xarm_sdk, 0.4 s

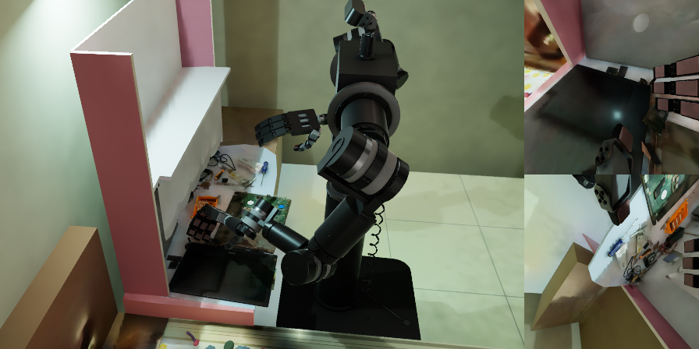R 274 -423 177, 31 67 -67, 94 -34 9, 117, tips -36 85 166, 67 209 226, 63 236 201, 63 256 169. L 499 155 48, -19 -35 -92, -97 19 14, 88, tips -28 -96 158, 7 -186 191, -3 -212 168, -4 -230 138. Camera 117 1550 1361, 12 -82 -56, -99 -14 0
right.set_servo_cartesian([274.0, -423.3, 177.4, 172.0, -47.3, 76.1])
right.set_gripper_position(850)
right.move_thumb(-35.8, 85.4, 166.1)
right.move_index(67.5, 209.1, 225.8)
right.move_middle(63.4, 236.2, 200.6)
right.move_ring(62.9, 256.1, 169.0)
left.set_servo_cartesian([499.5, 155.0, 47.9, 171.6, -22.0, -97.7])
left.set_gripper_position(616)
left.move_thumb(-28.4, -96.0, 158.3)
left.move_index(7.3, -186.4, 190.7)
left.move_middle(-3.0, -212.0, 168.0)
left.move_ring(-3.6, -229.9, 137.8)

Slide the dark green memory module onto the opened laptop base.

right.set_servo_cartesian([274.1, -423.2, 177.5, 171.9, -47.3, 76.2])
right.set_gripper_position(849)
right.move_thumb(-35.8, 85.5, 166.1)
right.move_index(67.2, 209.1, 225.7)
right.move_middle(63.0, 236.1, 200.5)
right.move_ring(62.6, 256.0, 168.9)
left.set_servo_cartesian([495.6, 155.2, 47.9, 171.5, -22.0, -96.4])
left.set_gripper_position(611)
left.move_thumb(-28.3, -96.1, 158.2)
left.move_index(7.0, -186.4, 190.8)
left.move_middle(-3.1, -211.9, 167.9)
left.move_ring(-3.8, -229.8, 137.7)
